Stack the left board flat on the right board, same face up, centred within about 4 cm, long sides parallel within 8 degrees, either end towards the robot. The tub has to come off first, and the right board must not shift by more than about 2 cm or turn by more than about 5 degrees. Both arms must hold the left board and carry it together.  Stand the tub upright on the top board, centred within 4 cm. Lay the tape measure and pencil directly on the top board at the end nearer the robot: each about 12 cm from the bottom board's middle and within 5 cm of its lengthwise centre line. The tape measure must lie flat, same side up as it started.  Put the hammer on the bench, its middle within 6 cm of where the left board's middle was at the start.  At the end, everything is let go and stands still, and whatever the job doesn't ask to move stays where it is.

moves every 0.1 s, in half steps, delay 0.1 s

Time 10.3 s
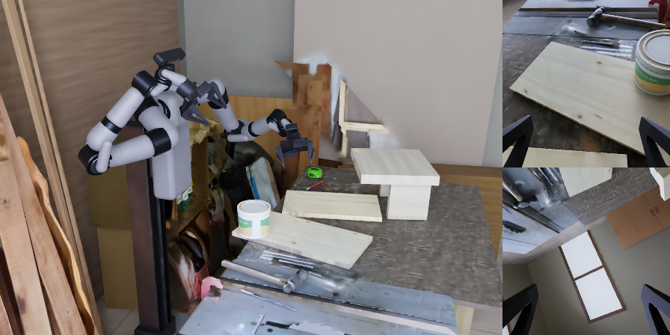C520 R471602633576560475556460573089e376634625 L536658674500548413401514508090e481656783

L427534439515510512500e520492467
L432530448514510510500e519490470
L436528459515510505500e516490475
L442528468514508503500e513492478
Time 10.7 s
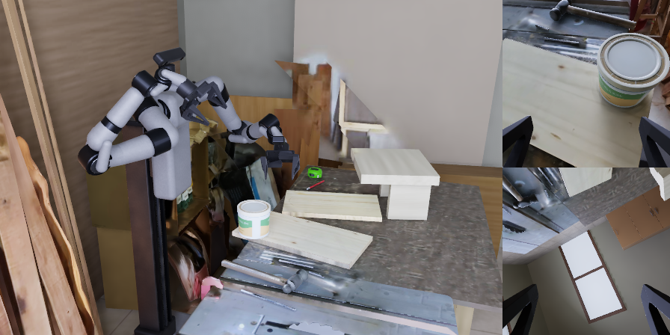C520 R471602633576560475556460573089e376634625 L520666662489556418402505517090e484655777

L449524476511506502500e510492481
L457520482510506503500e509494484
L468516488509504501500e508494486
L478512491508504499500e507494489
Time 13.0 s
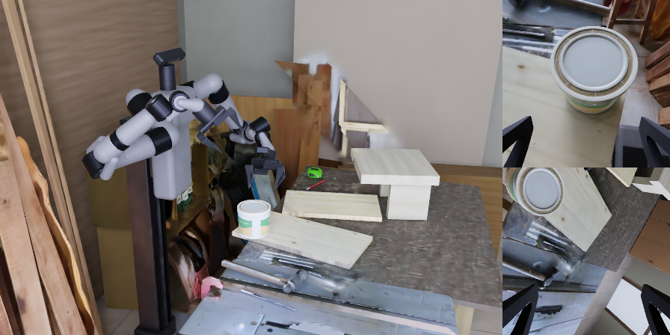C520 R484621620564575514573434519089e380637622 L507672656482564425403501524090e487653772

R531594468568526524500e511516496
R525604476567526527500e511518496
R520608484564526530500e510518498
R512608493558526532500e510518498
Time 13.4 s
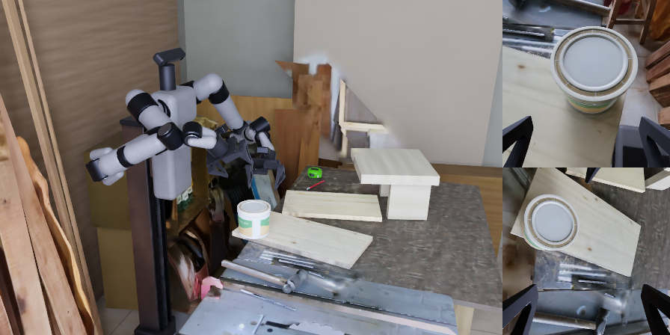C520 R489642614554574540584452476089e382640621 L507672656482564425403501524090e487653772

R507602502551524530500e508516499
R502594506544520529500e506514500
R499584509537518527500e506512500
R498568511530514523500e506510500
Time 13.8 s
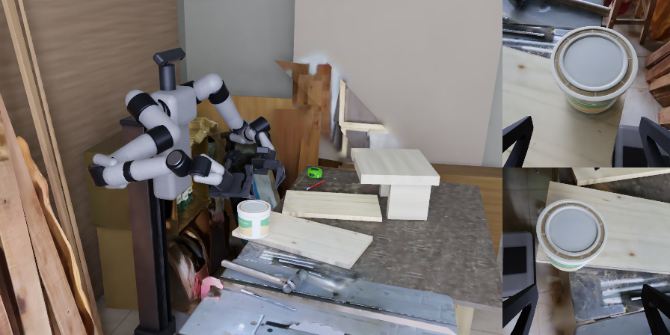C520 R490664615545568557586484451089e383643621 L507672656482564425403501524090e487653772

R498546511523510515500e504508501
R498526505514508508500e503506501
R502508499505504502500e501504502
hold
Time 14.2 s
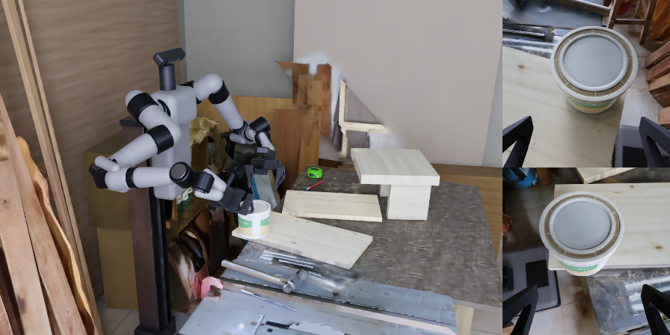C520 R489672617542565563584499445089e384644621 L507672656482564425403501524090e487653772

hold
hold
hold
hold
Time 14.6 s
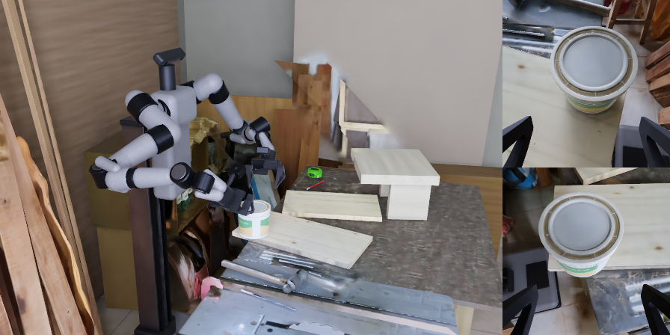C520 R490672617542565564584500445089e384644621 L507672656482564425403501524090e487653772

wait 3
R501514504 L497514497
R503530508 L495530493
R505554513500500500483 L493552488500500500483
R505564515499500498483 L493568486498500501483
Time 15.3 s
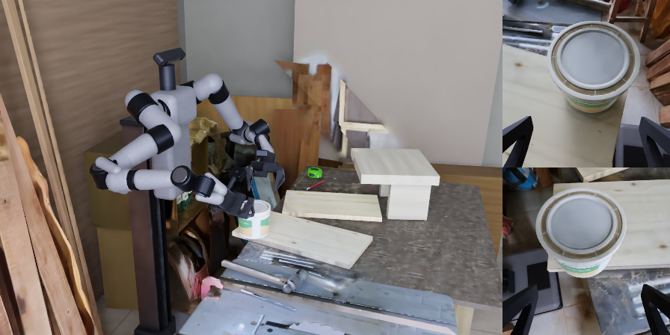C520 R490676618542564564583501445085e385645621 L507675656482565426403501524085e486654772

R505560515500500500491 L491566486499500503492
R507556519499500498493e502494495 L491562482499498503494
R510560522497500499493 L490556474498498501493
R509542524498498501494 L485542471498500501495
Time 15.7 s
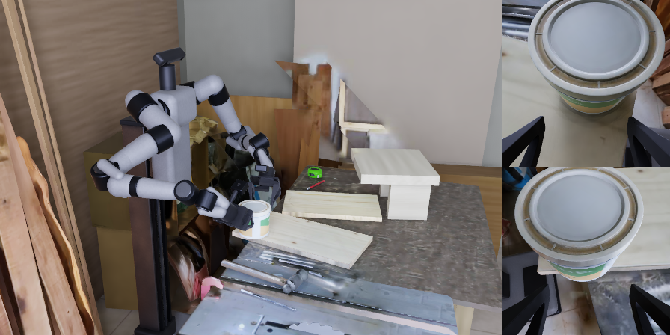C520 R492688622543563564583501444066e385646621 L506688653482565426403501524067e483657770

R509522524 L484524474
R514500514 L492504477
R512498509 L494500483
R504500511 L494498489
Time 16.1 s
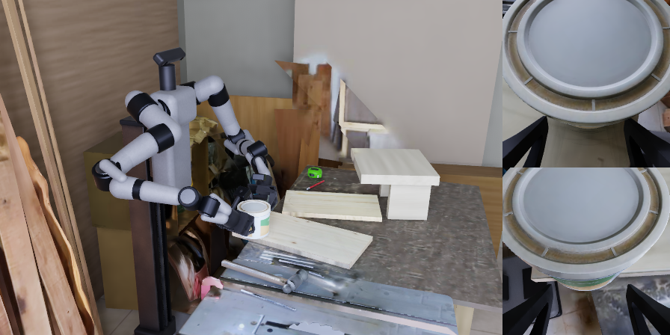C520 R493694625543563564582501443063e386645620 L503693648482565426403500524064e482660766

R502496510 L495496491496500501500
R501492515499496498500 L490490489494502502500
R502490518501494496500 L486486486494504502500
R502482518501494496500 L484474485492504501500
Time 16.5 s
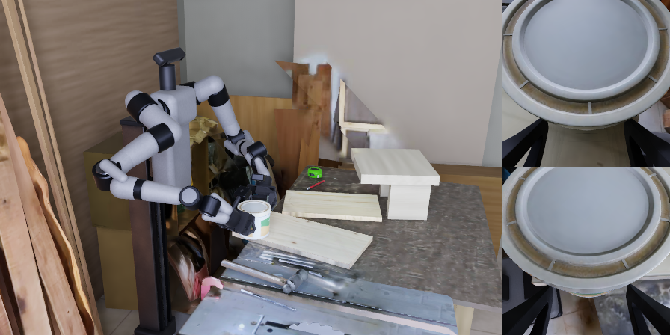C520 R493694626543564564583502444063e386645620 L503693648482564426403500524064e482660766

R503470520501494496500 L483462483492504501500
R502454518501494496500 L484448485494504500500
R502442518503494497500 L484434485492504503500
R502448516501494497500 L484434485492506503500
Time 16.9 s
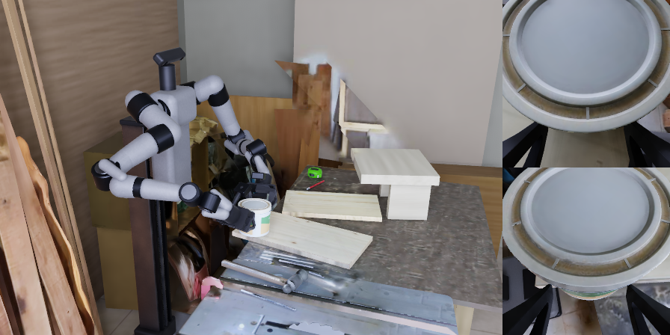C520 R494690627543564564583501444063e386645621 L503690648483565426403501523064e483660765

R500462517 L482446485492506503500
R498478518 L478462487492506503500
R500486517504494499500 L477472485492506503500
R500490517 L478478487492506503500
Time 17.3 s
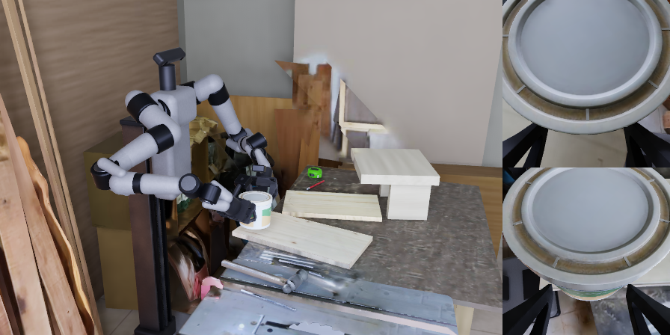C520 R494684627543564564583500444063e385645620 L504685648483565426403501523064e484658765

R498492518 L478476487492506503500
R498492518 L478476487492506503500
R498492518 L478476487492506503500
R498492518 L480476486492506503500
R497492516 L480476486492506503500
R504492522 L484478491492506503500
R510492526502494499500 L490478495492506503500
R524492538501494497500 L503478508492504503500
R536488546501492497500 L514476514492502503500
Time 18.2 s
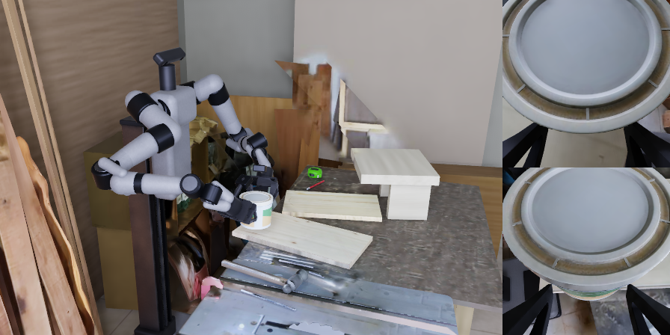C520 R495685628543564564583501444063e387644619 L505685649483565426403501523064e484658766

R547486558503490497500 L524476525492502503500
R554482561501488496500 L532476529490502502500
R537482548501490497500 L514476514490504502500
R539480548503490497500 L516478513492502501500
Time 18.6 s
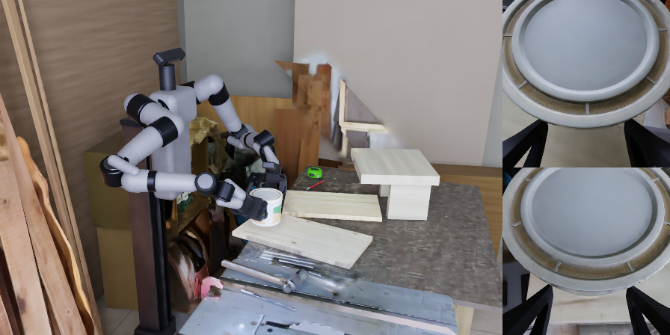C520 R504685635541564565584500446063e395640616 L513685656485565425402501520064e485656772

R550484556505490496500 L525478521492502501500
R544482556504490494500 L519478518492502503500
R548474555504490492500 L521480518492502501500
R552482562505490496500 L529484526492502501500
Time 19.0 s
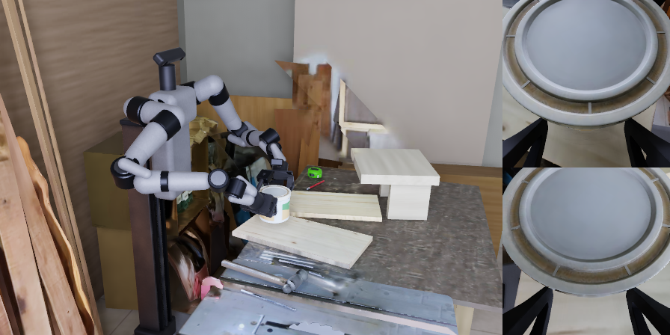C520 R512685641539565565586500449063e403642616 L520684662487564425402501518065e484654776

R543482561507490495500 L518488521494502502500
R543478561507490495500 L522490520
R549480565507488495500 L529488526494500502500
R544478563507490495500 L523488522495502504500
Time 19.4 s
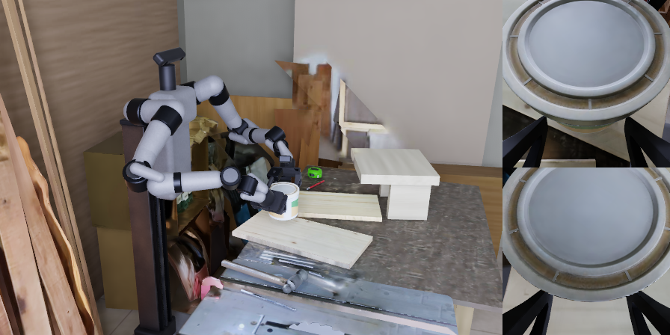C520 R521686648538565566587500450063e412645618 L529684669489564424401502516065e485653779

R546476562507488495500 L522488520494502502500
R550482567505488496500 L528490524494500502500
R545478565506490494500 L520488520494502502500
R544476563507490495500 L521488518492502503500
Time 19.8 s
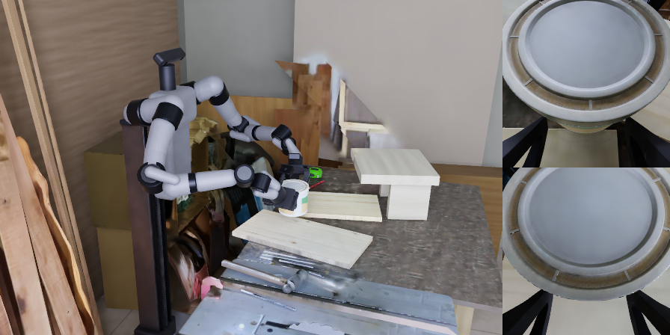C520 R530686655536565567588500453064e422648621 L537684677491565424401501513065e485651783

R551482569506488498500 L530490523492502503500
R545480565505488496500 L521488518494502502500
R545476565506488494500 L523486517494502500500
R551480569507488495500 L528488519494502502500
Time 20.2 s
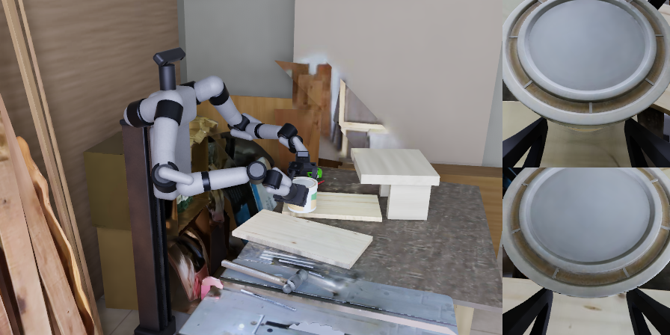C520 R538686662534565568589500455064e430649625 L544684684493565424401501510065e485649784

R544478567506490494500 L523486517494502502500
R545472566504488494500 L525484516494502500500
R553476570504488494500 L533482520491502499500
R546476568506488494500 L525484516494502500500
